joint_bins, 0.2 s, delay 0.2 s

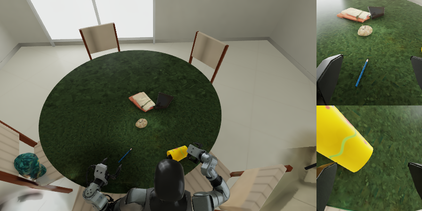R joints -36 -47 3 -44 -20 67 77, 298 -141 131, 59 40 -70, 80 -43 42, 82. L joints 8 45 99 -45 -34 85 -82, 152 292 220, 92 -30 -27, -31 -95 2, 82. Camera -93 56 1030, 63 3 -78, 8 -100 2

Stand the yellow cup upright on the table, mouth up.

101 116 158 134 132 125 133 255 128 128 128 128 128 128 128 255
